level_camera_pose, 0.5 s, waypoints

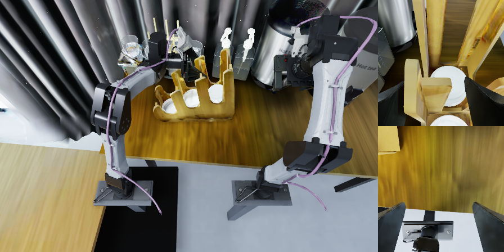R 329 550 472, 2 87 50, 100 -2 0, 87. L 52 605 612, 100 5 -2, -2 -4 -100, 66. Camera 861, -1 86 50, 100 1 0
R582638368502587550600498500087 L513651403600505498498496400066

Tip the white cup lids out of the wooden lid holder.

L514650405600504501501498400066
